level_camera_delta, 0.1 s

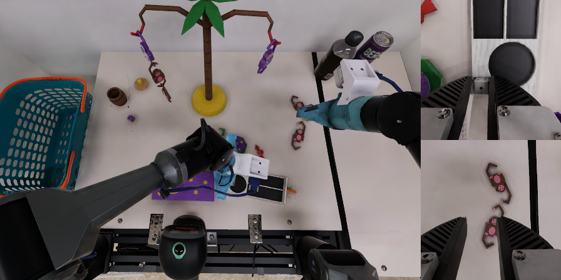R 260 444 196, 0 91 41, 100 1 -3, 31. L 60 560 68, 26 97 -5, -21 0 -98, 15. Camera 583, -1 96 28, 100 1 0

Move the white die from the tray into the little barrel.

R500500500500500500501 L499493500500499500496
